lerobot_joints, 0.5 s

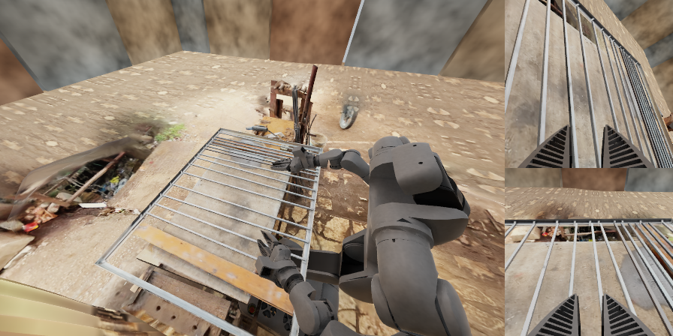R joints -117 -2 31 -161 18 -54 15, 412 -340 186, 88 1 -47, 2 -100 1, 25. L joints 116 -7 -30 -158 -79 78 8, 315 80 170, 65 -60 -47, -8 -66 74, 35. Camera 213 403 901, 30 -66 -69, -91 -41 0
{"right_j1.pos": -116.5, "right_j2.pos": -2.3, "right_j3.pos": 31.3, "right_j4.pos": -160.6, "right_j5.pos": 18.1, "right_j6.pos": -53.9, "right_j7.pos": 15.1, "right_grip.pos": 21, "left_j1.pos": 115.7, "left_j2.pos": -6.9, "left_j3.pos": -30.4, "left_j4.pos": -158.0, "left_j5.pos": -79.1, "left_j6.pos": 78.2, "left_j7.pos": 8.0, "left_grip.pos": 29}

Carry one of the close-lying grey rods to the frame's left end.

{"right_j1.pos": -95.3, "right_j2.pos": -21.6, "right_j3.pos": 36.5, "right_j4.pos": -133.5, "right_j5.pos": 20.5, "right_j6.pos": -61.9, "right_j7.pos": 24.3, "right_grip.pos": 20, "left_j1.pos": 97.8, "left_j2.pos": 13.6, "left_j3.pos": 1.9, "left_j4.pos": -141.3, "left_j5.pos": -118.1, "left_j6.pos": 60.9, "left_j7.pos": 57.4, "left_grip.pos": 30}
